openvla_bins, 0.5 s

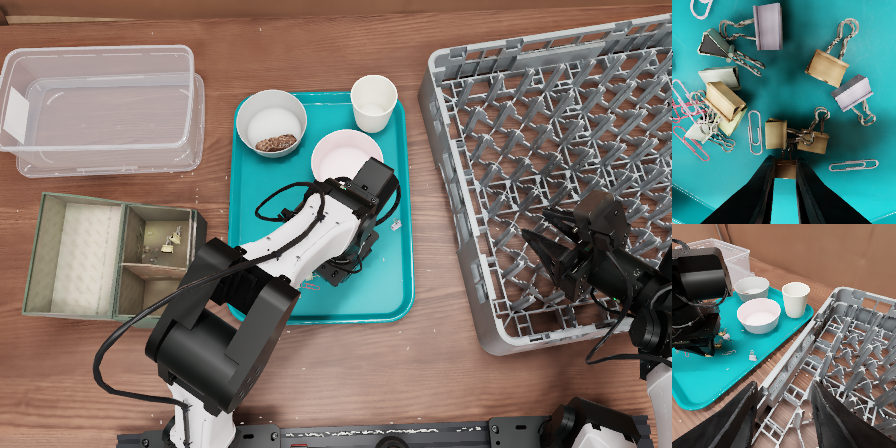R 266 3 733, -62 -52 59, 74 -64 21, 39. L 9 61 911, 1 31 95, 65 -72 23, 16. Camera 906, -1 -30 -95

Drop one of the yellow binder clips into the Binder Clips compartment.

128 128 128 128 128 128 109 130 118 109 128 128 127 33
